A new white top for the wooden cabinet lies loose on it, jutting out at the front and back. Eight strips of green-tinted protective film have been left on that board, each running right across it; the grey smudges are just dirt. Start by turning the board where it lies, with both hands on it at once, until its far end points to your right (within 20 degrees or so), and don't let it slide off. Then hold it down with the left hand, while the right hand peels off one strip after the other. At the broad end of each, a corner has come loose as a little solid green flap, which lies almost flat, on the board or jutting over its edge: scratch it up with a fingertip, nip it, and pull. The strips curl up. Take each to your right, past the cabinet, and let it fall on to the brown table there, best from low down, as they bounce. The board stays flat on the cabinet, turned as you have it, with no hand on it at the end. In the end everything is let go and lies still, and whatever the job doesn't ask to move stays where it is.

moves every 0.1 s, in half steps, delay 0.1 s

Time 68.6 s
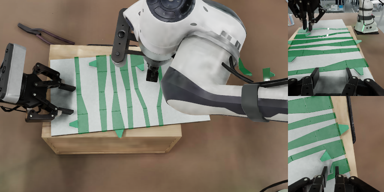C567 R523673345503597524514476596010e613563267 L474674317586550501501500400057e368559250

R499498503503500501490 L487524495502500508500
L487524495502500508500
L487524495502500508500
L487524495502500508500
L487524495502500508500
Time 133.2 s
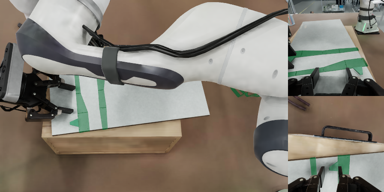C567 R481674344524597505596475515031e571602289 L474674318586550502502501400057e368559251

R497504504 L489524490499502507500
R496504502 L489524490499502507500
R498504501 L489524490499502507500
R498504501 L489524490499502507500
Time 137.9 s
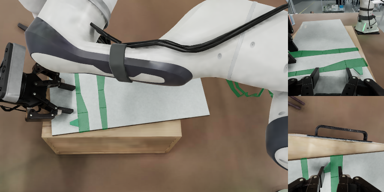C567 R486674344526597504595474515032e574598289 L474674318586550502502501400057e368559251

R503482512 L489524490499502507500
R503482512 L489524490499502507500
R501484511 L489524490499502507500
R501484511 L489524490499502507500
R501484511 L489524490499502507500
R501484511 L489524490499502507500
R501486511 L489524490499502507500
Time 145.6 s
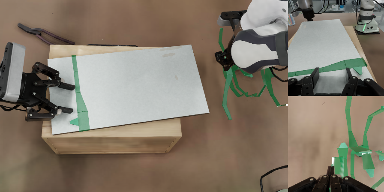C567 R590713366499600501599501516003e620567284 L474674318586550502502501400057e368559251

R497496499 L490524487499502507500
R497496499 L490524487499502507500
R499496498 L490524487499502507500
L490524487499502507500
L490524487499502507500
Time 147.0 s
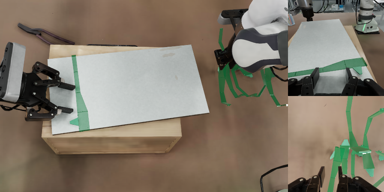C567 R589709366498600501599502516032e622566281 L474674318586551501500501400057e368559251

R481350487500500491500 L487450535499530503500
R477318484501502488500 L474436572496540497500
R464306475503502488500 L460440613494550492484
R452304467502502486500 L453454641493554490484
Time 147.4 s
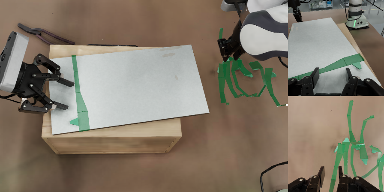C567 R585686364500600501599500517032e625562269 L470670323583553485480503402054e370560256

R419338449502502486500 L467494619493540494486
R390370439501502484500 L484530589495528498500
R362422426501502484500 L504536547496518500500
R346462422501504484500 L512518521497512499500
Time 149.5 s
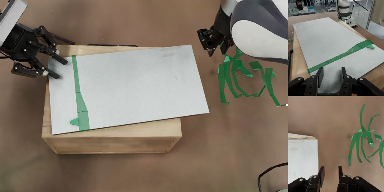C567 R563662350504600503598495518032e627560255 L465674338581550470465500406040e381564271

hold
hold
hold
hold
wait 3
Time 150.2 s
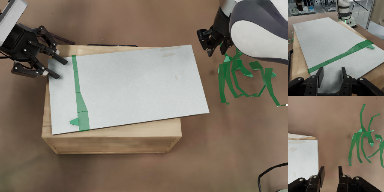C567 R563662350504600503598495518032e627560255 L465674338581550470465500406040e381564271

hold
hold
hold
hold
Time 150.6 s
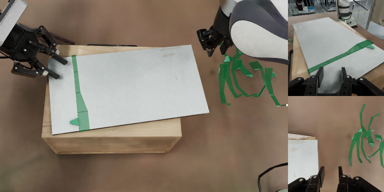C567 R563662350504600503598495518032e627560255 L465674338581550470465500406040e381564271

hold
R489498494 L497504499
R477498489 L496506500
R443498472500500496500 L494508501
R414500456501500493500 L494512501
R377500436500500491500 L492514502
R355502422499500487500 L490518502
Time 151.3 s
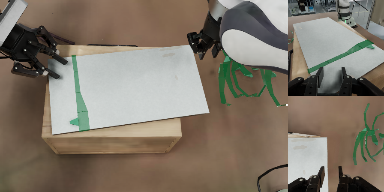C567 R552662345505600505598494517032e625560257 L465674338581550470465500406040e381564271

R344502416498500486500 L490518502
R341500415497502484500 L490518502
R340500418497502484500 L490518502
R339502420496502482500 L490518502
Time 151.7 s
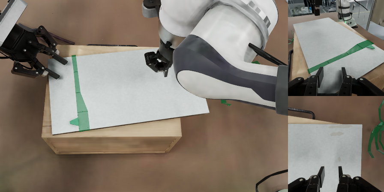C567 R528662331510599506598489517032e616562262 L465674338581550470465500406040e381564271

R338502421496502482500 L490518502
R334502423496502482500 L490518502
R331502422497504484500 L490518502
R329502423495504485500 L490518502
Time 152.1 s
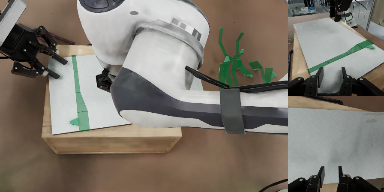C567 R503662317516598507597483517032e602569271 L465674338581550470465500406040e381564271

R339502429495504485500 L490518502
R349502436495504485500 L490518502
R383516453494504487500 L490518502
R412530468493504490500 L490518502
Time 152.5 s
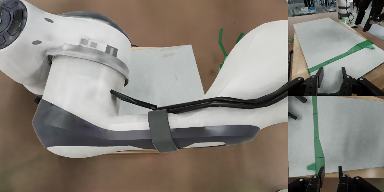C567 R481663305521597508596478516032e584581277 L465674338581550470465500406040e381564271

R450544488495502494500 L490518502
R476548500496502495500 L490518502
R494536505496502495500 L490518502
R497520504 L490518502
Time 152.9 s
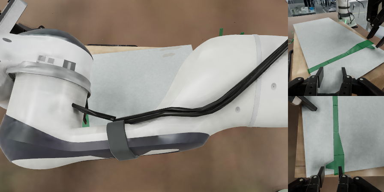C567 R475672303524597506596475516032e575589279 L465674338581550470465500406040e381564271

R497508504 L490518502
R496504502 L490518502
R496502502 L490518502
R496504502 L490518502
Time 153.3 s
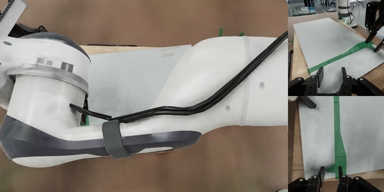C567 R475674304525597505596475515032e574591279 L465674338581550470465500406040e381564271

R496504502 L490518502
R496504502 L490518502
R496504502 L490518502
R496504502 L490518502
R496504502 L490518502
R499504503 L490518502
R499504503 L490518502
R499504503 L490518502
R499504503 L490518502
R499504503 L490518502
R499504503 L490518502
R501504502 L490518502
R501504502 L490518502
R501502502 L490518502
R500498500 L490518502
R501498502 L490518502
R503500501 L490518502
R507500501 L490518502
R510500502 L490518502
R512500503 L490518502
R516502501 L490518502
R516502501 L490518502
R517502499 L490518502
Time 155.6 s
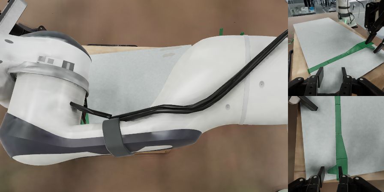C567 R474674304524597505596476515032e574591280 L465674338581550470465500406040e381564271

R517502499 L490518502
R516502497 L490518502
R516502497 L490518502
R516502497 L490518502
R516500497 L490518502
R516500497 L490518502
R516502497 L490518502
R516500497 L490518502
R516500497 L490518502
R516502497 L490518502
R516500497 L490518502
R519500498 L490518502
R521500497 L490518502
R521498497 L490518502
R523494498 L490518502
R525492497 L490518502
R525488497 L490518502
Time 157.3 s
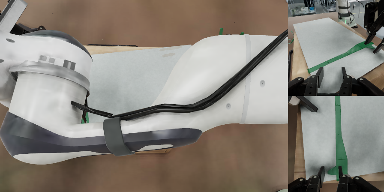C567 R475674305523597506596476515032e574591280 L465674338581550470465500406040e381564271

R527486496 L490518502
R528484494 L490518502
R527482492 L490518502
R527480492 L490518502
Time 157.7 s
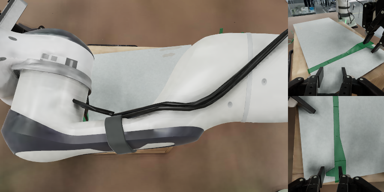C567 R476674306524597506596476515032e575590280 L465674338581550470465500406040e381564271

R524480491 L490518502
R524480489 L490518502
R521480488 L490518502
R521480488 L490518502
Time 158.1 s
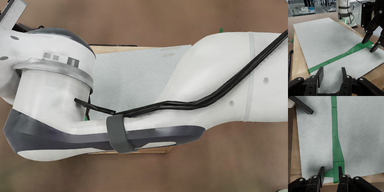C567 R476674306524597506596476515032e575590280 L465674338581550470465500406040e381564271

R521480488 L490518502
R521480488 L490518502
R520480486 L490518502
R518482487 L490518502
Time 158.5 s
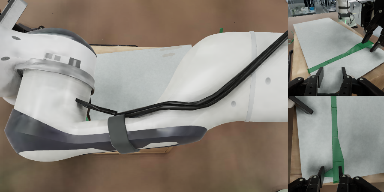C567 R477673306523597506596476515032e576589280 L465674338582550470466500406040e381564271

R517486490 L490518502
R510492493 L490518502
R503496496 L490518502
L490518502
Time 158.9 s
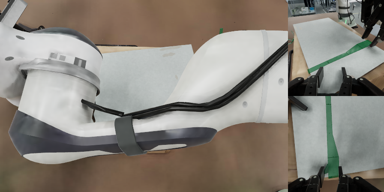C567 R479671304525597505595475516032e578587279 L465674338582550470466500406040e381564271

R494500501 L490518502
R492500502 L490518502
R492500502 L490518502
R492500502 L490518502
R492500502 L490518502
R492500502 L490518502
R492502502 L490518502
R494502501 L490518502
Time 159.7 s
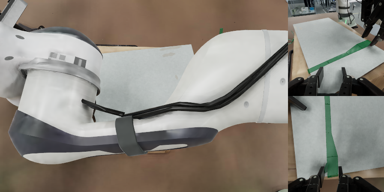C567 R479671304525597505596475516032e578587279 L465674338582550470466500406040e381564271

R494504501 L490518502
R496504500 L490518502
L490518502
L490518502
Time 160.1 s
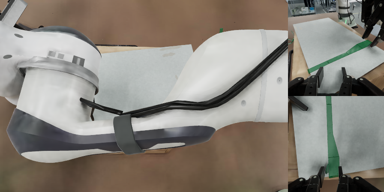C567 R479671305524597505596475516032e577587279 L465674338582550470466500406040e381564271

L490518502
L490518502
R496506500 L490518502
R490512498 L490518502
R490512498 L490518502
R491510500 L490518502
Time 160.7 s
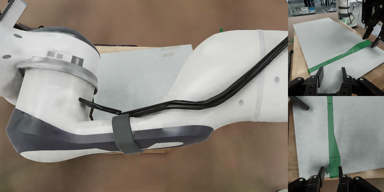C567 R478672304525597504596475516032e577588280 L465674338582550470466500406040e381564271

R494506501 L490518502
R495502503 L490518502
R496502502 L490518502
L490518502
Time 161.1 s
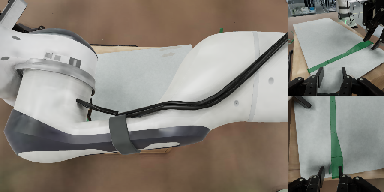C567 R477673304524597504596475516032e576589280 L465674338582550470466500406040e381564271

R500502504503500501468 L490518502
R500502504503500501468 L490518502
R500502504503500501471 L490518502
R500502504503500501481 L490518502
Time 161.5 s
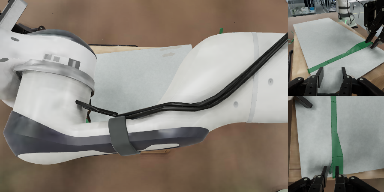C567 R477673304524597504595475516011e576589280 L465674338582550470466500406040e381564271

R499502503502500499490 L490518502
L490518502
L490518502
L490518502
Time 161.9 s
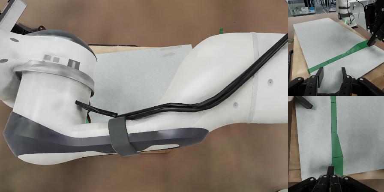C567 R477673304525597505595475516002e576589280 L465674338582550470466500406040e381564271

L490518502
L490518502
L490518502
L490518502
R501490502 L490518502
R499480503499500503499 L490518502
R499460503 L490518502
R499440503 L490518502
R516414506498500505499 L490518502
R533392509498500505499 L490518502
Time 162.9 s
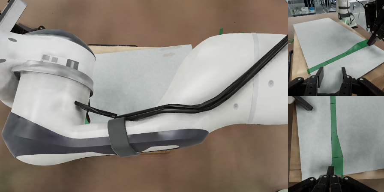C567 R476670305524597506596476515002e577587279 L465674338582550470466500406040e381564271

R588408532496500506499 L490518502
R635428554494498505499 L490518502
R675458577492498506499 L490518502
R694482590493498508499 L490518502
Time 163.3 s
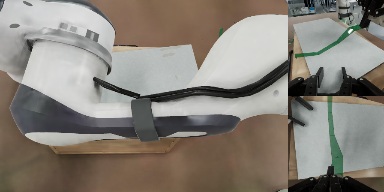C567 R487657314521598506596478515002e586580278 L465674338582550470466500406040e381564271

R703496591493498510498 L490518502
R705504585496498511498 L490518502
R702504578496498511498 L490518502
R698504575497498512498 L490518502
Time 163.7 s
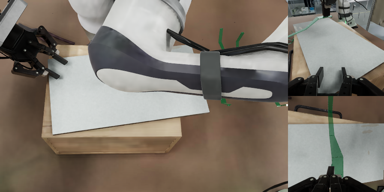C567 R513657333518598504597482515002e604569275 L465674338582550470466500406040e381564271

R694504575497496512498 L490518502
R689504575497496512498 L490518502
R683504576498498514498 L490518502
R679506576498498514498 L490518502
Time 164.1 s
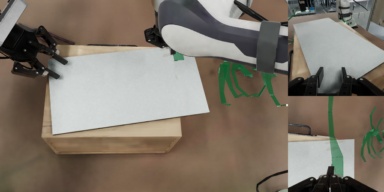C567 R540656350515599503598485515002e616563269 L465674338582550470466500406040e381564271

R672520576498498514498 L490518502
R667532574498498514498 L490518502
R651570569498498514498 L490518502
R637600562498496514498 L490518502
